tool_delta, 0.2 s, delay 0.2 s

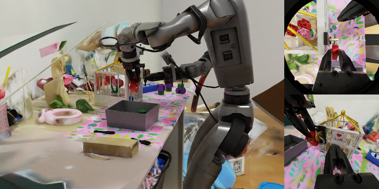R 20 263 1312, -99 13 -8, -9 -1 100, 0. L -26 254 1237, 14 91 39, 93 1 -37, 16. Camera 368, 0 24 97, 100 0 0

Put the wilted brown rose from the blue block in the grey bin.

R503507487498500500500 L495500499500500498484
